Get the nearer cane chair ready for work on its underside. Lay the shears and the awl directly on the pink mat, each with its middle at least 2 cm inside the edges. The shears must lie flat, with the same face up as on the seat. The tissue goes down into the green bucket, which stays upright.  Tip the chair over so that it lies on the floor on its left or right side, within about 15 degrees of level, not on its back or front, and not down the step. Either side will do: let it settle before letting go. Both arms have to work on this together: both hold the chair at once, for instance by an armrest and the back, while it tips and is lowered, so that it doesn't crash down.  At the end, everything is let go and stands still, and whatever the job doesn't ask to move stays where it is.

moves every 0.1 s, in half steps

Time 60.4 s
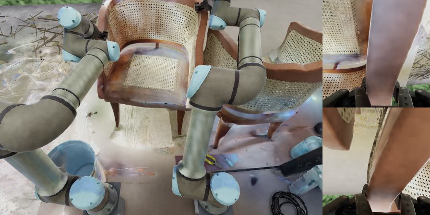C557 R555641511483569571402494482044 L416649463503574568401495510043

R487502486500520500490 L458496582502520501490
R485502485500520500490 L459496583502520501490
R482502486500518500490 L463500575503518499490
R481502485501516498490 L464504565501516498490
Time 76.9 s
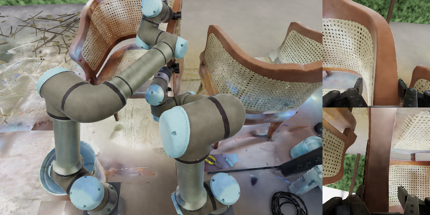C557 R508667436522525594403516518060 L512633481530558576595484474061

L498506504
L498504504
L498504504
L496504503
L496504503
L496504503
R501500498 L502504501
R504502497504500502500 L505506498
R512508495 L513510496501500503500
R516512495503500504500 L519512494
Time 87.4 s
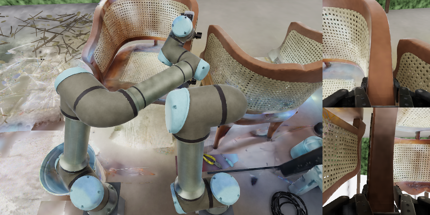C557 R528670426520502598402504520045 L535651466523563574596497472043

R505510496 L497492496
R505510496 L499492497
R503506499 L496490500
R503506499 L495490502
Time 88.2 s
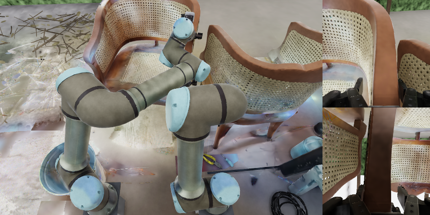C557 R529671426521502598402504520059 L536651466523562575596497473060

L496494503
L496494503
L496494503
L496494503
L496494503
L496496503
L496496503
L496496503
L496494503
L496494503
L496496503
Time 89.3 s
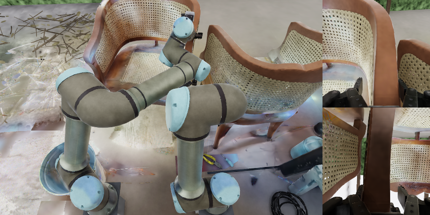C557 R529671426520502598402504520059 L536651467523563575596497473061

R500500500500500500512 L496496503501498498511
R500500500500500500512 L496496503501498498511
R500500500500500500512 L496496503501498498511
L497496501
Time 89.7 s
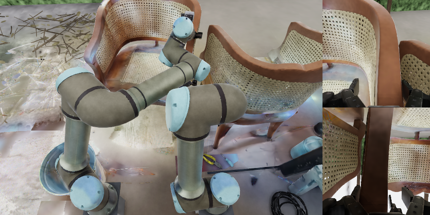C557 R529671426520502598402504520071 L535651467522562575596497474072

L497496501
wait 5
R500500500500500500508 L498496499502500501508
R500500500500500500508 L498496499502500501508
R500500500500500500508 L498496499502500501508
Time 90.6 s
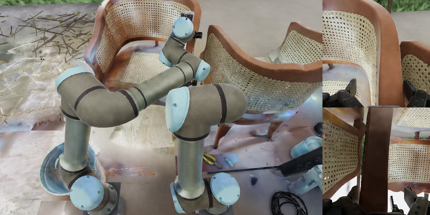C557 R529671426520502598402504520079 L535650467522562575597497474080

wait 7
R501508498497500501500 L501500498
R500516496 L503500495
R499530488494500503500 L506498489504500500500
R499538484495500506500 L507496486508500502500
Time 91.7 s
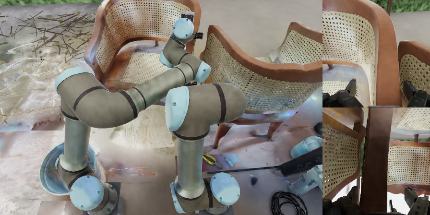C557 R529674425520504598402503520079 L536650466522561576596498474080

R499544479492502507500 L507494486509500500500
R499546481493502505500 L507494486508500502500
R499536484494500503500 L505496487506500501500
R499528488495500504500 L506498489
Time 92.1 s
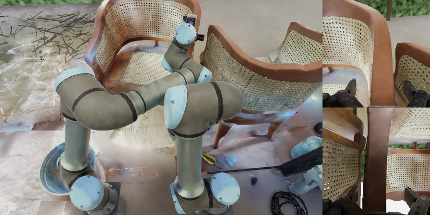C557 R529681422520509598402501520079 L537649463522557579596500474080

R501514494 L502500496
R502508496 L501500498
hold
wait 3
R510500503500500500491 L503504506503500499491
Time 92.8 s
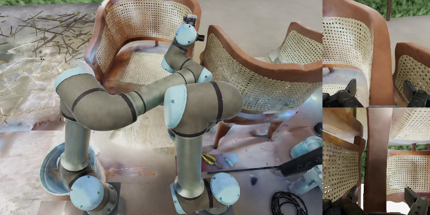C557 R529682422520510597402500520079 L537649463522557579596500474080

R517500507500498500491 L507508513503500499491
R518500514498498499483 L508514515502500501483
R512500520498498499491 L507516517500500500491
R506500514500500500485 L502510513500500500485
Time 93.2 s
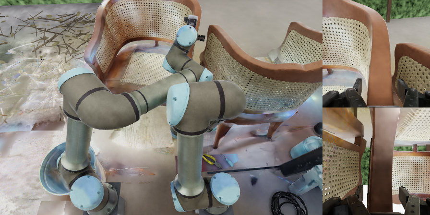C557 R531683424519511598402500519062 L538650465522556580596500474063

R503498508500500500492 L501506507500500500493
R500500500500500500493 L499502502499500502493
L499504502
hold
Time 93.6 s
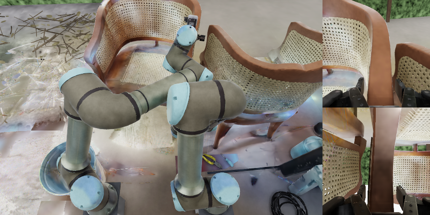C557 R532683425519511598402500520055 L538650465522556580596500474056

L499504502
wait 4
R500500500500500500494 L500500500500500500494
R500500500502500501494 L500500500500500500494
R500500500503500499488 L500500500500500500488
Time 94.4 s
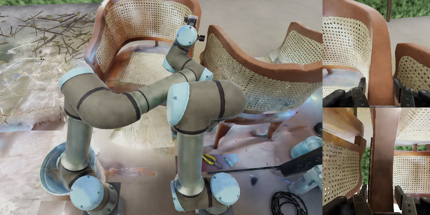C557 R532683424519510598402500519049 L538651465522556580596500474050

R500500500503500499493 L500500500498500499493
R499498502500500500494 L500500500498500499494
hold
hold
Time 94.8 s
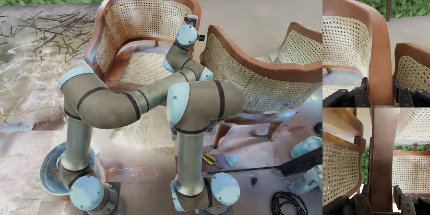C557 R531683425519510598402500519045 L539651465522557579596500474044

hold
hold
R502498501501500498460 L497500501500500500460
R499496502501500498460 L496498503500500500460
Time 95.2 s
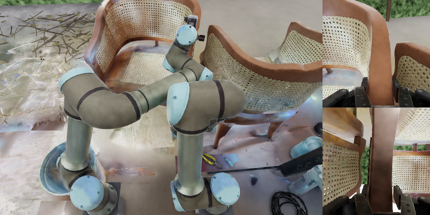C557 R531683425519510598402500519045 L539651465522557579596499473043

R498494504501500498460 L495496504500500500460
R498494504 L493496505
R497492505 L493494505
R497490505 L492494507
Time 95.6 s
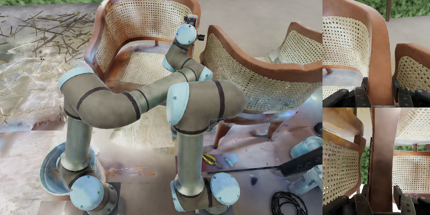C557 R531682425519510598402501519045 L538650466522557579596499473043

R494486508 L488490510
R494484508498502499490 L488488510498500499490
R490480511 L484486514
R487478511 L483484516496500498490
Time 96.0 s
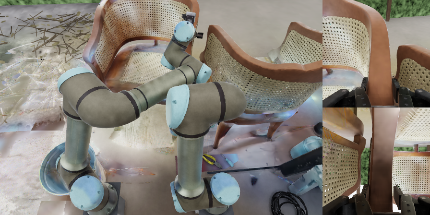C557 R530681426520512597402502520046 L537649467523557579596499473042

R487478511501498498490 L484484514
R488482510 L486488513497500496490
R491488504 L492492507
R495492502 L495496504
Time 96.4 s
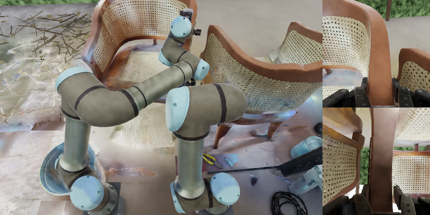C557 R529678428520512597402503520046 L534647470524558578596497473043

R496494498
R496494498
R496494498
R496494498
R496494498
R496494498
R496494498
R496494498
R496494498
R496494498
R496494498
R495494502 L496498503
R492492503500500500490 L495496506
R487486507 L490490511
R486482509499500497490 L487488511498500499490
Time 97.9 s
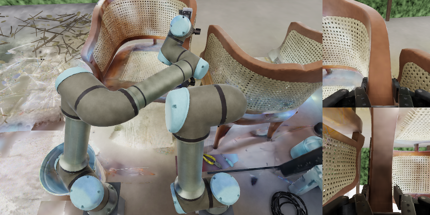C557 R528677429520512597402503520046 L533646471524558578596497473043

R482476513499498497490 L482482518496500498490
R478472516497498496490 L478480520496500495490
R474468520497498496490 L473476526496500495490
R473466522497500496490 L472474528497498494490
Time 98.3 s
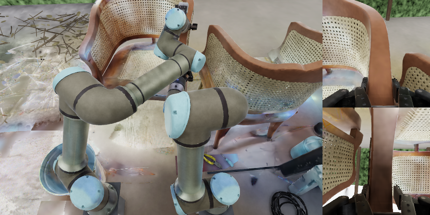C557 R525673432520514597402506520046 L530642474525559577596494473043

R471464525498498495490 L470472532496498495490
R473462526497498494490 L467472533497498494490
R472462528497496494490 L466472534497498494490
R474464529496498495490 L468472535497498494490
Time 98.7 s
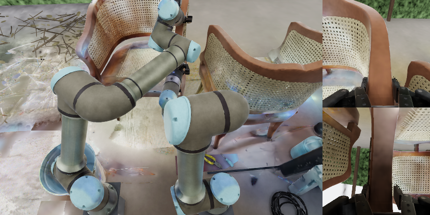C557 R520666437520516597402510518046 L523637480526560576596490475043

R475464530498496495490 L469474534496498495490
R474464529498496495490 L466474534494498495490
R474466529497494494490 L466474534495496493490
R474466529497496494490 L466476534496496491490
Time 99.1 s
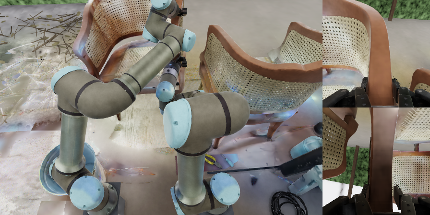C557 R516661443519517597402514516046 L517632486527561575596486477043

R474468529497494492490 L465476533497494492490
R473468531499494493490 L463476533497494492490
R473468531499492493490 L460478533497494492490
R471468530499492493490 L458478532497494492490
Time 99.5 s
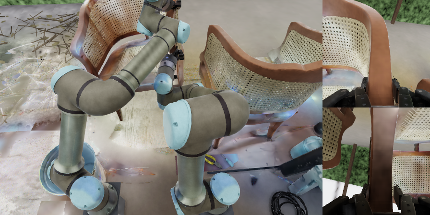C557 R512655448516518597403519512046 L510627493527560575596480481043

R472470528497492492490 L460480529497494492490
R473472526497494492490 L461482527497494494490
R478480520498496495490 L471488521497496494490
R484486514 L482494513
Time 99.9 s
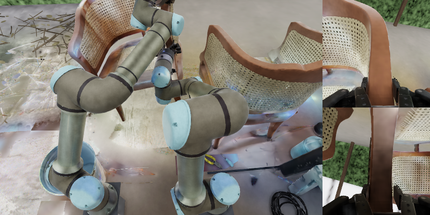C557 R508651453514519597403524509046 L503623497527560575596476484043

R490494506 L495500506
R495496502
L503504499
L503504499
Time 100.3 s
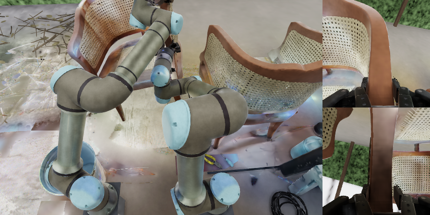C557 R508650453514519597403524509046 L503623498527560575596476485043

L503504499
L503504499
L503504499
L503504499
L503504499
L503504499
L503504499
L503504499
L503504499
R496498500500498500490 L500500500
R495496502 L498498504
R490492506499496497490 L492494507499498497490
R486490511 L486492511
R479484514500494496490 L475488514498496495490
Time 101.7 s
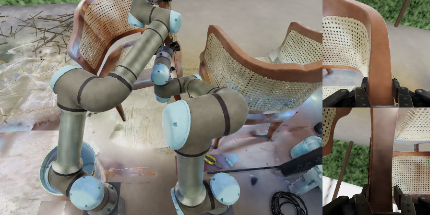C557 R506649454512519597403525507046 L500622499527560575596475486043

R477482518500494496490 L471486517498496495490
R471478521499494493490 L461482523497494492490
R467476524500494491490 L456482524498494490490
R464474526498492490490 L449480525498494490490
